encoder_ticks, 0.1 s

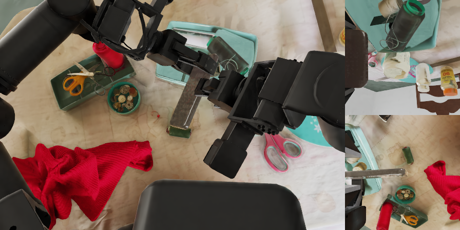R joints -117 -43 113 -149 -17 33 36, 281 22 219, 18 48 -86, 34 79 51, 41. L joints -67 47 -75 -88 148 69 21, 351 43 150, -27 -77 -57, -18 -54 82, 79. Camera 138 -2 864, 15 14 -98, 8 -99 -13
713,1563,3333,348,1857,2424,2462,41,1282,2587,1198,1050,3732,2836,2284,79

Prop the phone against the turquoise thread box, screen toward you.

724,1603,3350,382,1884,2403,2457,40,1318,2587,1232,1049,3693,2855,2217,38
